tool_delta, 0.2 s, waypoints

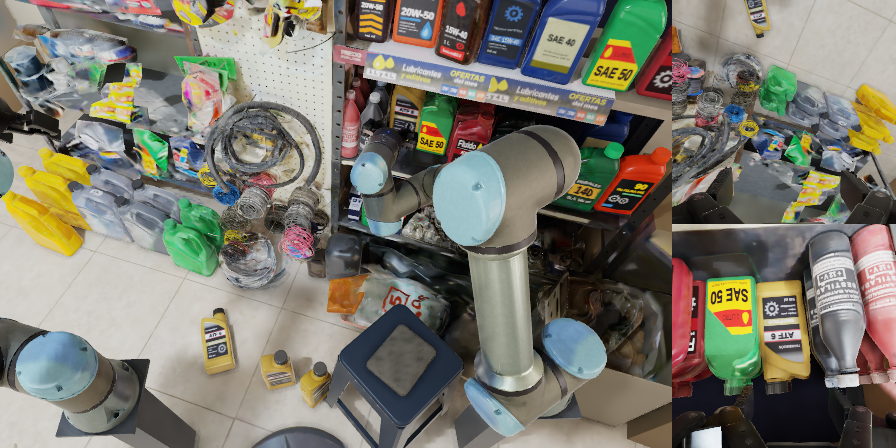R 154 806 901, 28 34 90, -94 -9 33, 64. L -578 610 646, 0 87 49, -100 3 -4, 88. Camera 1635, 0 81 59, 100 0 0

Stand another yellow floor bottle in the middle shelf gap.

R510494476499503500501 L500500500500500500501
